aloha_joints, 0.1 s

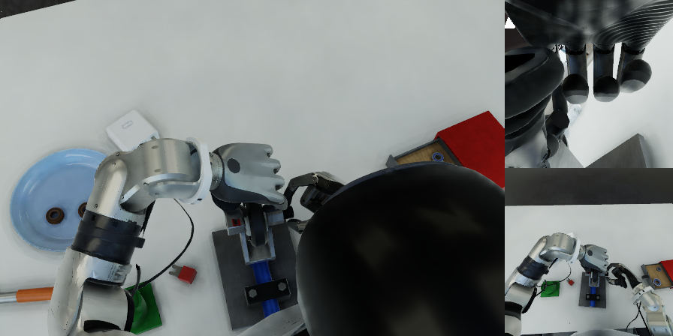R joints 19 -12 14 -32 -29 14 26, 234 -32 96, 7 93 -36, -100 8 2, 19, tips -4 -74 134, -5 -107 132, 5 -76 88, 19 -80 85, 30 -85 75. L joints -42 30 -26 3 25 -59 -60, 237 15 128, -1 0 -100, -5 -100 0, 19, tips -1 79 133, -3 112 133, 7 79 84, 22 81 85, 36 82 77. Camera -32 94 714, 48 -14 -86, -27 -96 0
[-0.728, 0.522, -0.453, 0.060, 0.433, -1.038, -1.042, 0.23, -0.001, 0.079, 0.133, -0.003, 0.112, 0.133, 0.007, 0.079, 0.084, 0.022, 0.081, 0.085, 0.036, 0.082, 0.077, 0.324, -0.215, 0.238, -0.562, -0.514, 0.252, 0.459, 0.23, -0.004, -0.074, 0.134, -0.005, -0.107, 0.132, 0.005, -0.076, 0.088, 0.019, -0.080, 0.085, 0.030, -0.085, 0.075]

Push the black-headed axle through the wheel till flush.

[-0.728, 0.522, -0.453, 0.060, 0.433, -1.038, -1.041, 0.26, -0.001, 0.079, 0.134, -0.004, 0.114, 0.134, 0.007, 0.079, 0.084, 0.022, 0.081, 0.085, 0.036, 0.082, 0.077, 0.326, -0.215, 0.227, -0.554, -0.499, 0.237, 0.452, 0.29, -0.004, -0.074, 0.134, -0.005, -0.107, 0.132, 0.005, -0.076, 0.088, 0.019, -0.080, 0.085, 0.030, -0.085, 0.075]
